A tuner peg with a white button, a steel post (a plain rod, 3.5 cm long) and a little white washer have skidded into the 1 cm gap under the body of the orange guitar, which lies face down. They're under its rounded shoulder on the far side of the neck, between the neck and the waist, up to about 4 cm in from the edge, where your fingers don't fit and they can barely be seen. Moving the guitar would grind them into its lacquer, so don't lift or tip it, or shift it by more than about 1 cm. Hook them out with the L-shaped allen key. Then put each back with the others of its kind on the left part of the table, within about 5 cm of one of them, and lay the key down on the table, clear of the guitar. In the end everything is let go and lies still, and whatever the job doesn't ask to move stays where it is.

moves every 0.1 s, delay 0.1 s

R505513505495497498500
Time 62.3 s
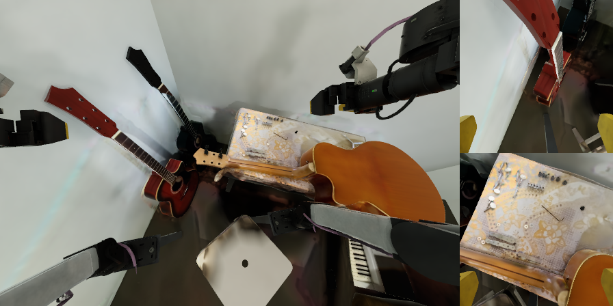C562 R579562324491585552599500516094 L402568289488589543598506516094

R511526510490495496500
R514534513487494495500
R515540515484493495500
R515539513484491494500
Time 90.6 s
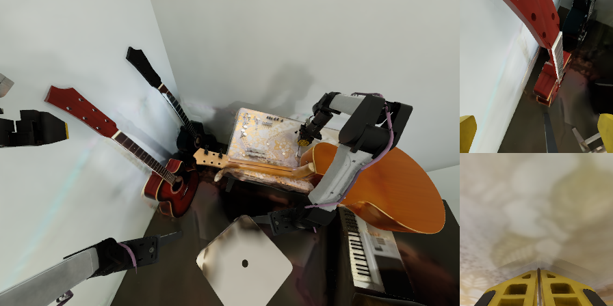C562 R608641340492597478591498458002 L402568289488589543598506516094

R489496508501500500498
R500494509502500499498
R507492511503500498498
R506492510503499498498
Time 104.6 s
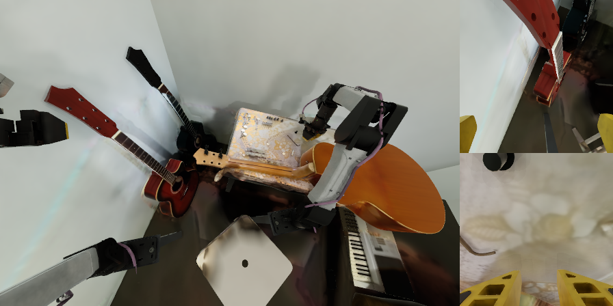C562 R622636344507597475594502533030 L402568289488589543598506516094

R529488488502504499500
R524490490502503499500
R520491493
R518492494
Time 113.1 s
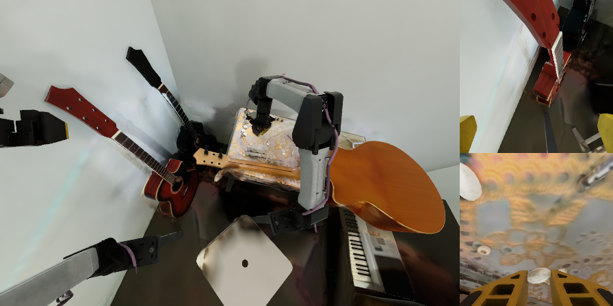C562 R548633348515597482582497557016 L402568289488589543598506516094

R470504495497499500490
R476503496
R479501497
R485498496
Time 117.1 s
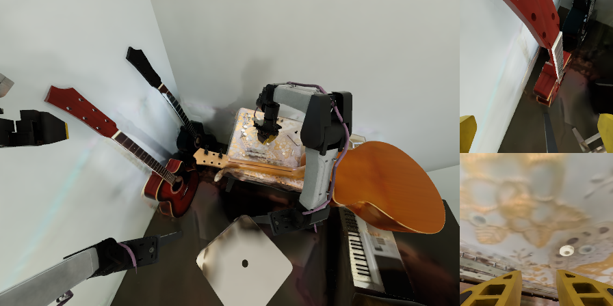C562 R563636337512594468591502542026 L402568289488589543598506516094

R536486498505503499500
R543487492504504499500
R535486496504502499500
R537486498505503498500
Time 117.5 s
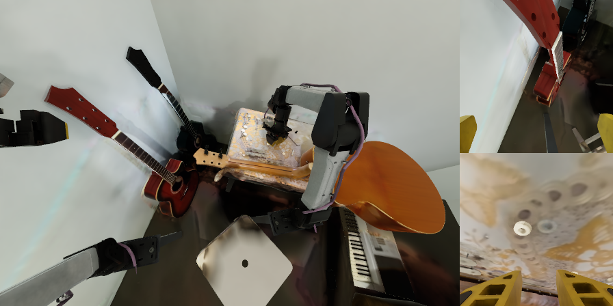C562 R574635334510594466594503535026 L402568289488589543598506516094

R537487497505502498500
R539487493503503498500
R536486495503503498500
R532488497504501498500
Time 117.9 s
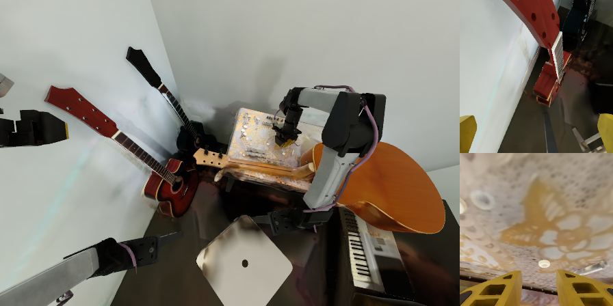C562 R584635332508593465596503529026 L402568289488589543598506516094

R525491496504499498500
R522491496504498498500
R521491498504499498500
R519490500505499498500
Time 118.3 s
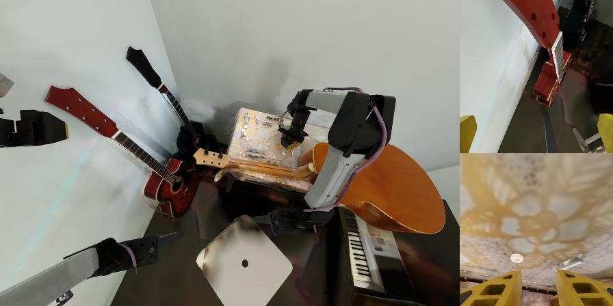C562 R589637331507593464596503528026 L402568289488589543598506516094

R517489500504499498500
R516489500504498498500
R516489500504499498500
R516490499504499497500
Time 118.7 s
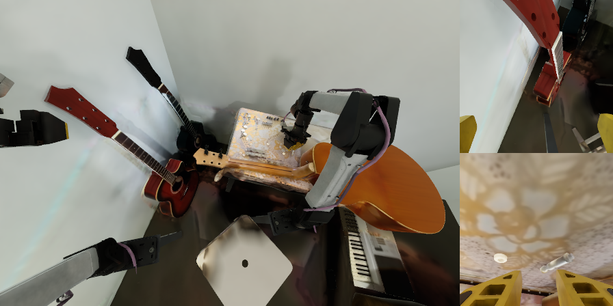C562 R592637330507593465596503527026 L402568289488589543598506516094

R514489499504499497500
R511488500504498497500
R509487501504498498500
R508487501504498498500
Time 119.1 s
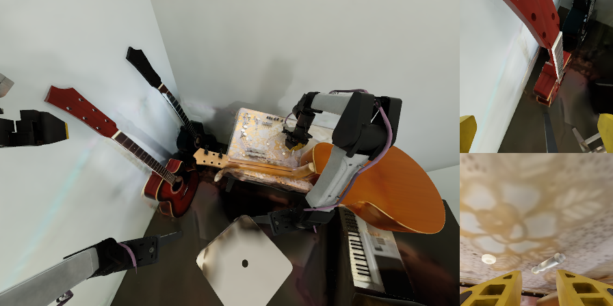C562 R594638330507593465596502527026 L402568289488589543598506516094

R508487501504498498500
R508487501504499498500
R507488501503499498500
R504493500
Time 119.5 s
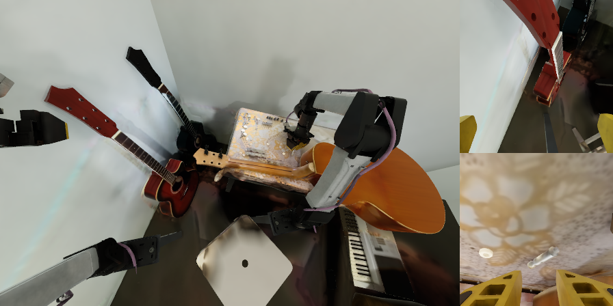C562 R596635330509594468596500527026 L402568289488589543598506516094

R501498499
hold
hold
hold
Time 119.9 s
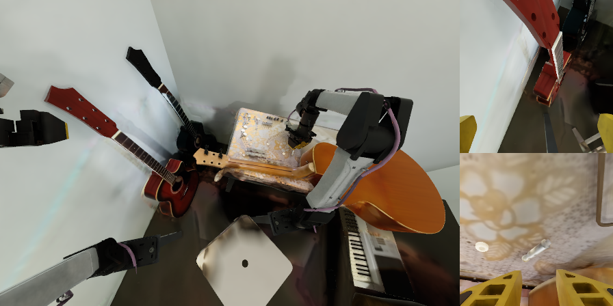C562 R596634330510594468596499528026 L402568289488589543598506516094

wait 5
R500507500500501500506
R500512501501502500506
R500515502
R500516505503502500500
R500515507504502500500
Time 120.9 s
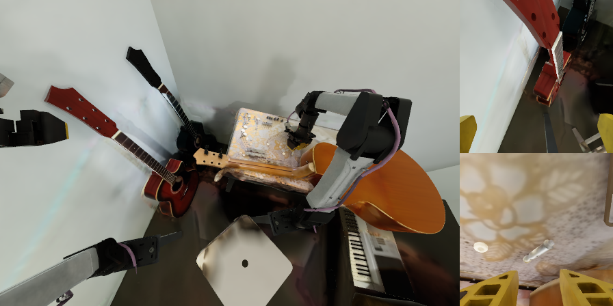C562 R596636329510594468596500528031 L402568289488589543598506516094

R500515503502502500500
R500514501
R500514499500502500500
R500513498
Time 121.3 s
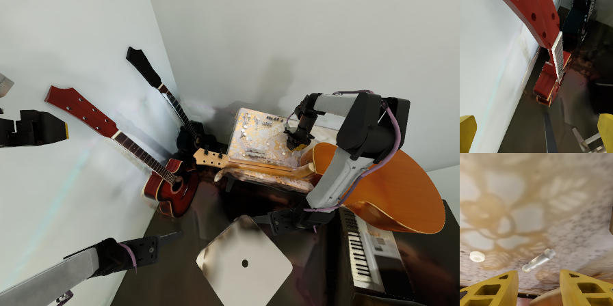C562 R596638328510594468596500528031 L402568289488589543598506516094

R501510501
R501509502
R501507504
R501507504
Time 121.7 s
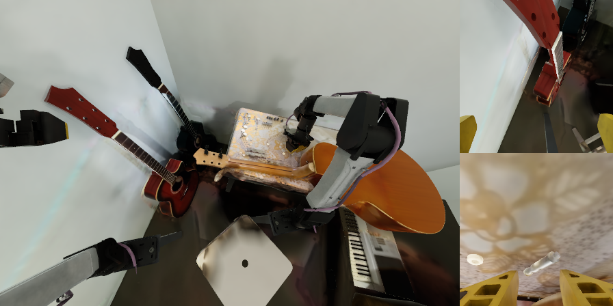C562 R596639328510594468596500528031 L402568289488589543598506516094

R501507503
R501507503
R501506502
R500505501
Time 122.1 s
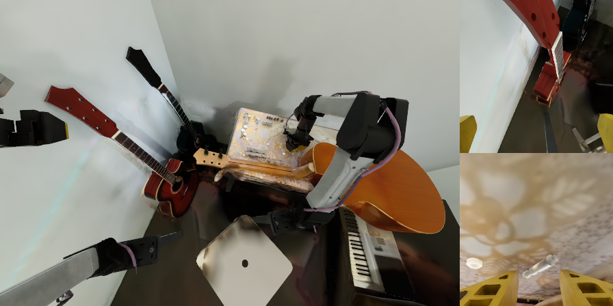C562 R596640329510595469596499527031 L402568289488589543598506516094

R500504500
R500503499
hold
hold
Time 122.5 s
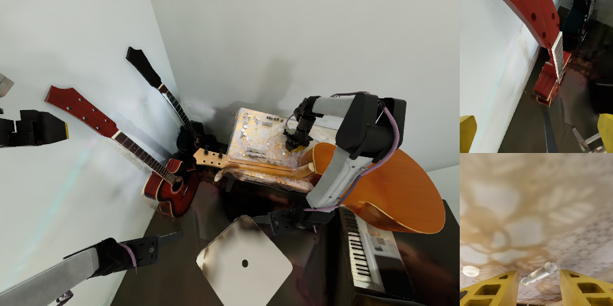C562 R596641329510594469597499526031 L402568289488589543598506516094

hold
hold
R499500500499499501468
R499500500499499501468
R500499500499499501488
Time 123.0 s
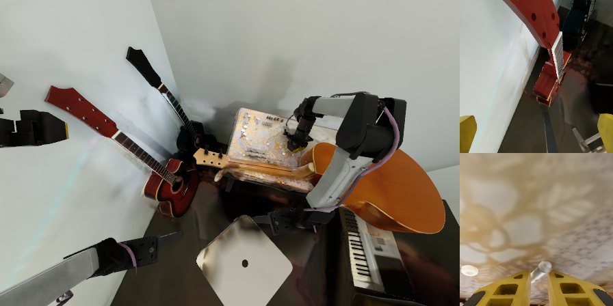C562 R596640328510594468597499526004 L402568289488589543598506516094

R500501502
R500501502
R500502502
R500502502
R500502502
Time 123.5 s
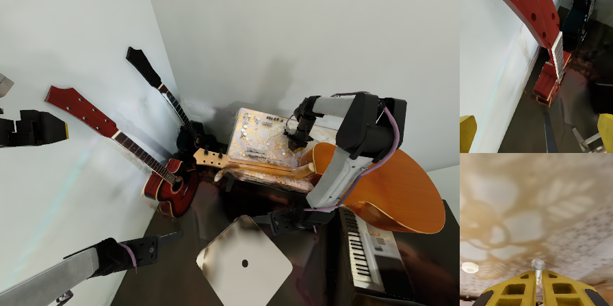C562 R596640328510594468597499526004 L402568289488589543598506516094

R500502501
R500502501
R500502501
R500502501
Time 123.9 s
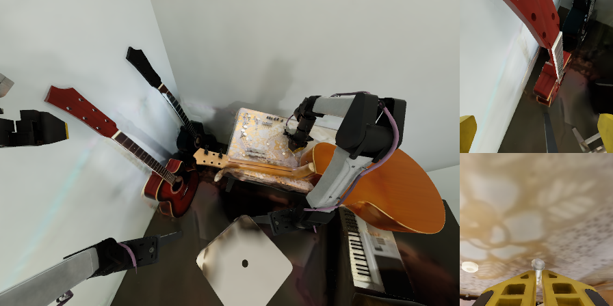C562 R596640328509594467596500527004 L402568289488589543598506516094

R500501501
R500501501
R499502501501500500514
R500502501501500500510
R500501501501500500507
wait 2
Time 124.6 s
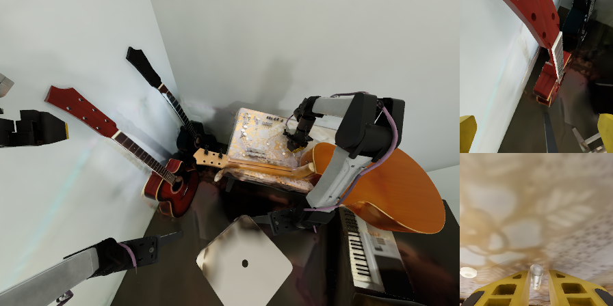C562 R597641329509594468596500527014 L402568289488589543598506516094

hold
R499500499
R499501499
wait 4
R499500499500500499486
R499500499500500499486
R499500498500501500495
R499500498500501500495
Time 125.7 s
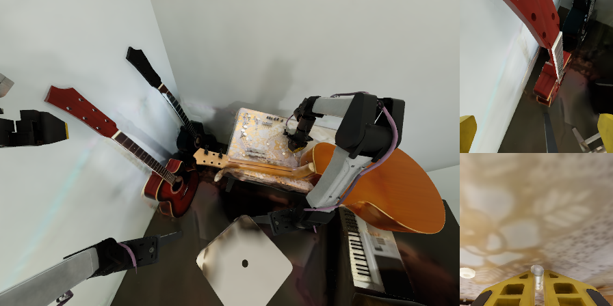C562 R597641329510594468596499527005 L402568289488589543598506516094

R499500498500500500495
R499500498
R499500498
R499500499
R499500498
R499500498
R499500498
R499500498
R499500498
R491483506508501502495
R484465514515501504495
R473464524515498504495
R467466533514494503495
R461474537510492502495
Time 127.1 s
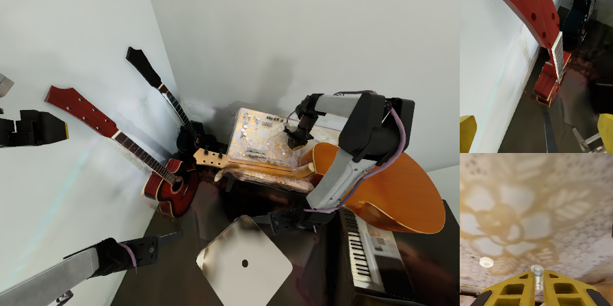C562 R592636334507597478596500529005 L402568289488589543598506516094

R461482533505492502495
R463490528502493501495
R464495524499494500495
R475495513499496500495
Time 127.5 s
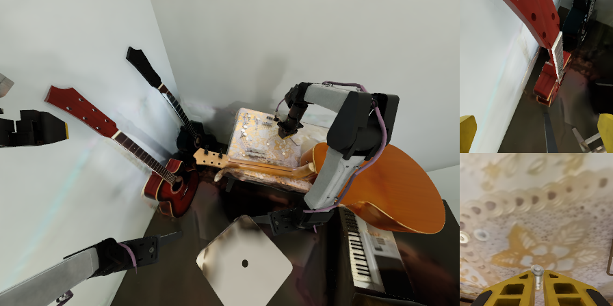C562 R579634346507599485592499538005 L402568289488589543598506516094

R475492515500496500495
R473491517500495500495
R468491526501494500495
R473493517500495500495
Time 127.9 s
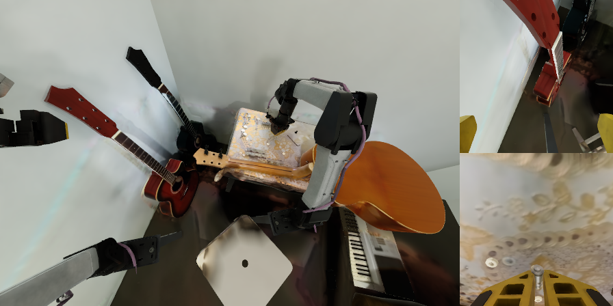C562 R571634353507599487590499544005 L402568289488589543598506516094

R475496511499496500495
R480497508498497499495
R480497513
R480498511499498499495
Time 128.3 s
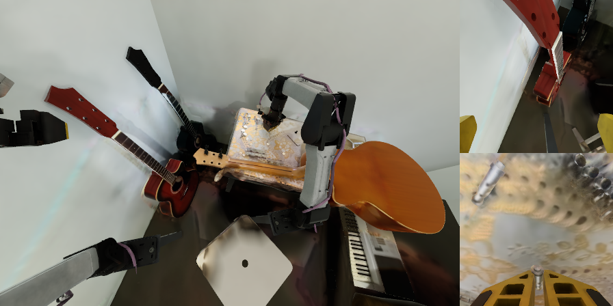C562 R564636359507599488588499548005 L402568289488589543598506516094

R482497506499498499495
R489494501
R494496499
R496498499
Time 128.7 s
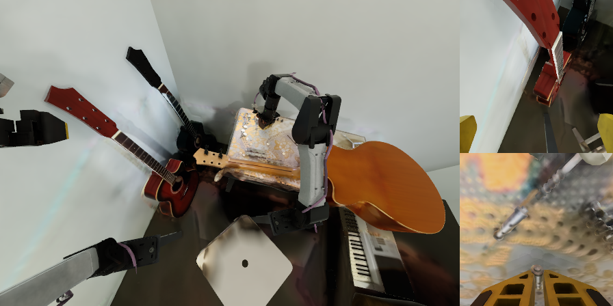C562 R560637361508599488586499550005 L402568289488589543598506516094

R496501499
R496504499
R495505500
R495506500
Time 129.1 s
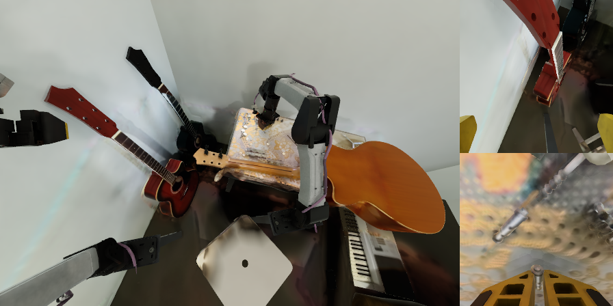C562 R560638361508599487587499550005 L402568289488589543598506516094

R494505500
R495502500
R495500500
R495499500
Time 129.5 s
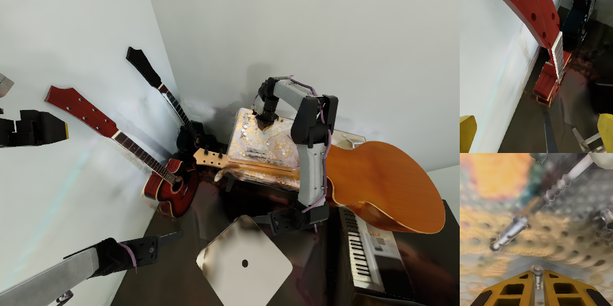C562 R559640361508599487587499550005 L402568289488589543598506516094

R495499500
R495499500
R495499500
R496499500
R498499501
R501499501
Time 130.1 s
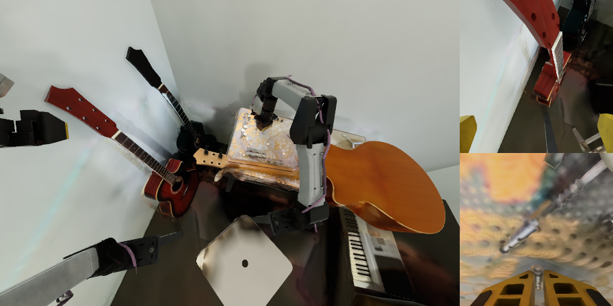C562 R558640361509599487586499550005 L402568289488589543598506516094

R502499501
R502499501
R502499501
R502499501
R501499501
hold
R500499501500500500514
R500499501500500500512
R500499500500500500509
hold
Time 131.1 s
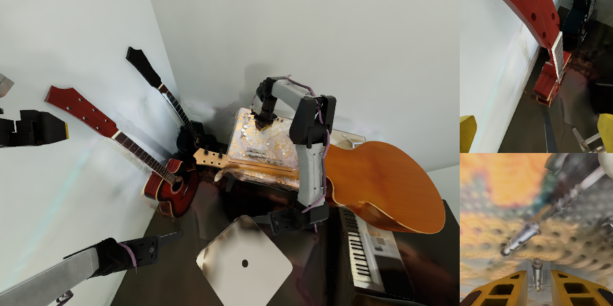C562 R558640361509599488587499550017 L402568289488589543598506516094

hold
hold
R505485493506500504500
R509472488512499507500
R517468480513502507500
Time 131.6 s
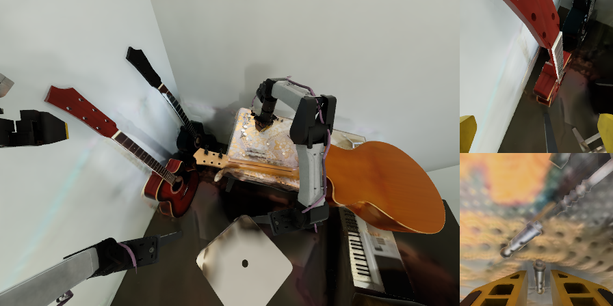C562 R559641356507599486587501550017 L402568289488589543598506516094

R522467484515504506500
R522475489515505505500
R522485484511504503505
R522491480509504502505
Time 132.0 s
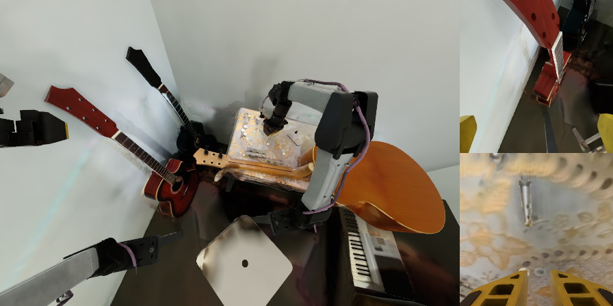C562 R566634347503600493590501544018 L402568289488589543598506516094

R522492479508504502500
R524491478508505501500
R524490480509505501500
R522491481508504501500
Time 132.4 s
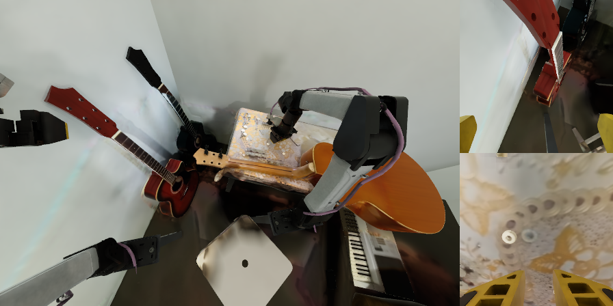C562 R574634337502600494592501538021 L402568289488589543598506516094

R517491488507502501500
R513494492507501501500
R511496493507500501500
R510497491506500500500
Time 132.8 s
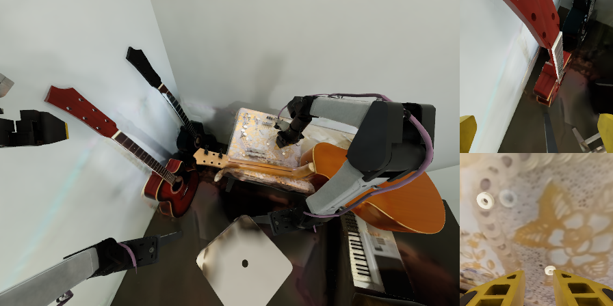C562 R579634331501600496594501535021 L402568289488589543598506516094

R510495494506499500500
R508495497506499500500
R508495498506499500500
R508495497505499500500
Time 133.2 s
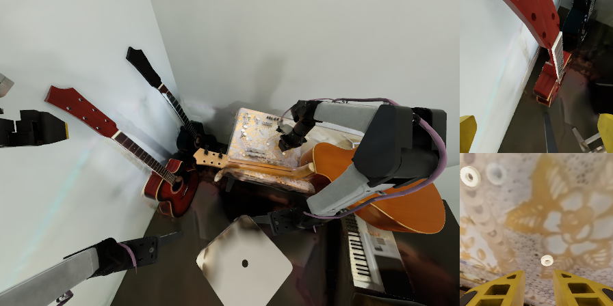C562 R582635328501600496594501534021 L402568289488589543598506516094

R507495497505500500500
R507495496505500500500
R505495498505499500500
R504494501505499500500
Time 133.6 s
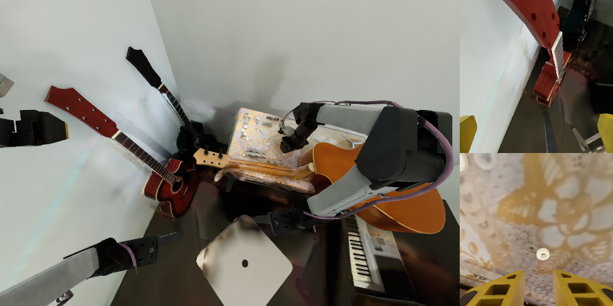C562 R583635326501600496594501533021 L402568289488589543598506516094

R503494503505499500500
R502494503505499500500
R502494502505499500500
R502494502505499500500
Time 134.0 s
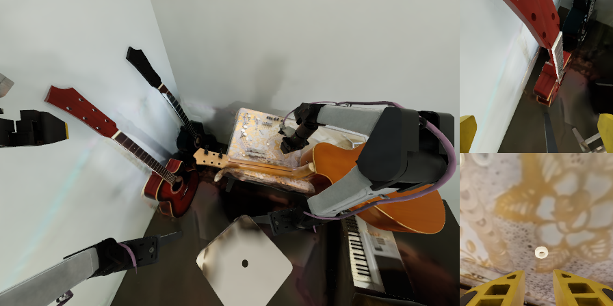C562 R583635326501600497594500534021 L402568289488589543598506516094

R502494502504499500500
R501496503
hold
hold
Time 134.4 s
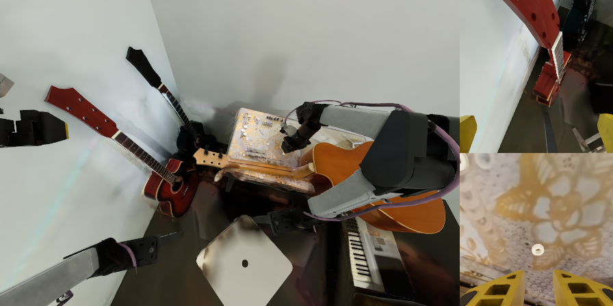C562 R584633326501600501594499534021 L402568289488589543598506516094

hold
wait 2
R500507502501500500500
R500512504
R500516506502500500500
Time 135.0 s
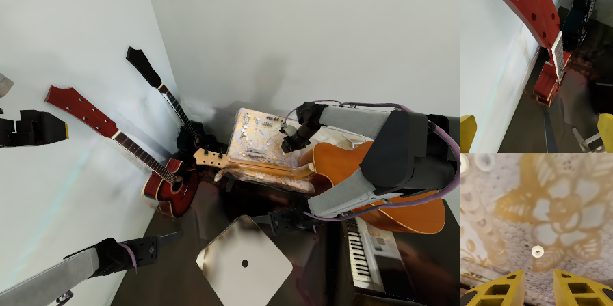C562 R584634327501600502594499535021 L402568289488589543598506516094

R500516507
R500517506501500500500
R499517502
R499516498497500500500
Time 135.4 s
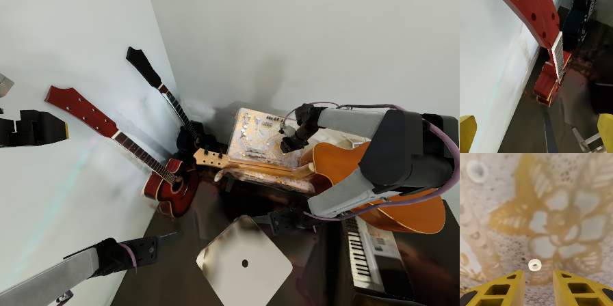C562 R584637328501600505594497535021 L402568289488589543598506516094

R499515495496500500500
R499514494495500500500
R499512494496500500500
R499510496497500500500
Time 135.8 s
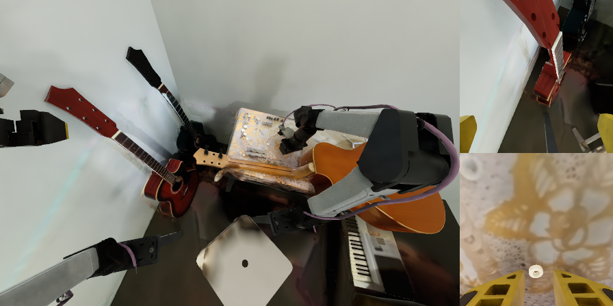C562 R584639328501600504594498535021 L402568289488589543598506516094

R499508497497500500500
R499507498
R499507497
R499507498
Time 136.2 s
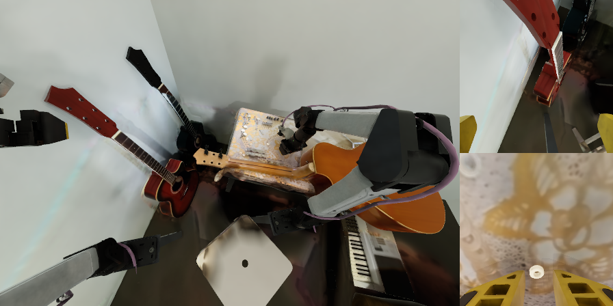C562 R584640327501600503594498535021 L402568289488589543598506516094

R499506498
R499504499
hold
hold
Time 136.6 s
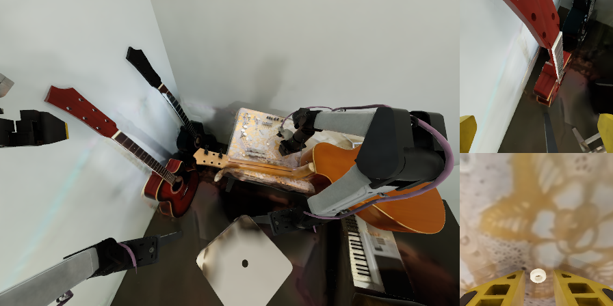C562 R584641327501600501594499535021 L402568289488589543598506516094

hold
R501501500500500500485
R501501500500501500485
R500501500500500500493
hold
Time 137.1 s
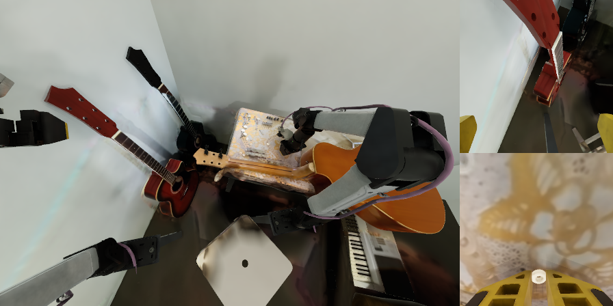C562 R584641327501600502594499535010 L402568289488589543598506516094

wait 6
R491481503
R481462506499499500490
R470461511500491500490
R463468513500483500490
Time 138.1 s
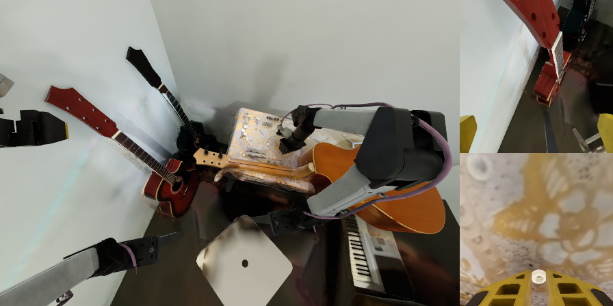C562 R580636330501600502593499538010 L402568289488589543598506516094

R461482508499479500490
R460490507498476500490
R472494506498482500490
R471494508499481500490
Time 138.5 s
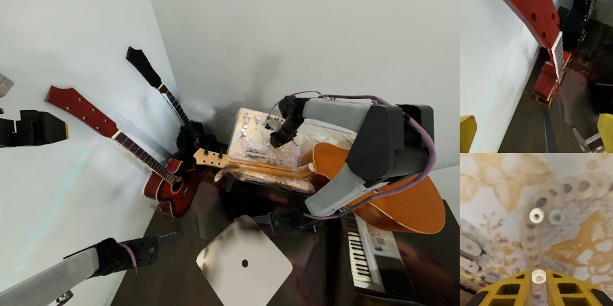C562 R566633333500600501582499557010 L402568289488589543598506516094

R469493511500480500490
R474492510501483500490
R474497509501485500490
R479500507500489499490
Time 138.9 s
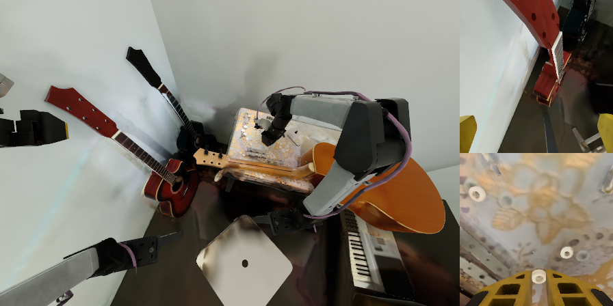C562 R557634336500600501571500570010 L402568289488589543598506516094

R480502509500491499490
R481502508501492499490
R487502506501494500490
R493501506502496500490
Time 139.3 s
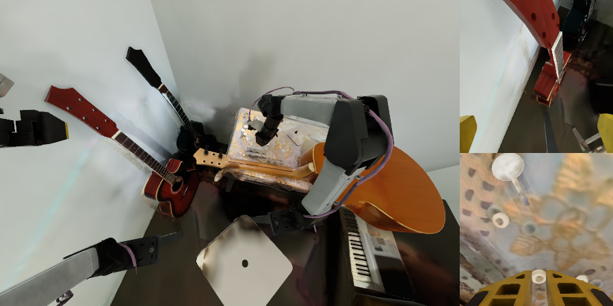C562 R552637337500600498566501575010 L402568289488589543598506516094

R495501508503498500490
R495501508503498500490
R495502507503498500490
R495503505
